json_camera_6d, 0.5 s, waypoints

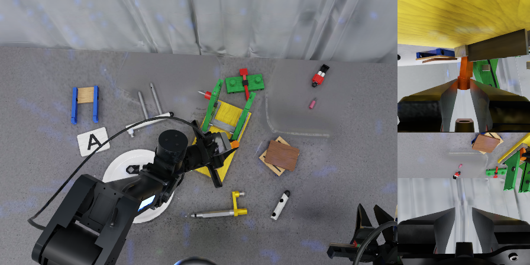R 280 131 473, 7 -58 81, -100 -7 4, 25. L 84 33 727, 87 -23 44, -35 -91 21, 17. Camera 768, 0 -31 -95
{"right": {"position": [0.280, 0.131, 0.473], "rotation": [-0.035, 0.812, 0.583, -0.997, -0.071, 0.039], "gripper": 0.025}, "left": {"position": [0.084, 0.033, 0.727], "rotation": [-0.352, 0.333, 0.875, -0.348, -0.914, 0.208], "gripper": 0.017}}

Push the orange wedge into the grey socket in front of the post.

{"right": {"position": [0.280, 0.130, 0.474], "rotation": [-0.036, 0.810, 0.586, -0.997, -0.072, 0.039], "gripper": 0.026}, "left": {"position": [0.082, 0.033, 0.733], "rotation": [-0.288, 0.360, 0.888, -0.352, -0.901, 0.251], "gripper": 0.000}}
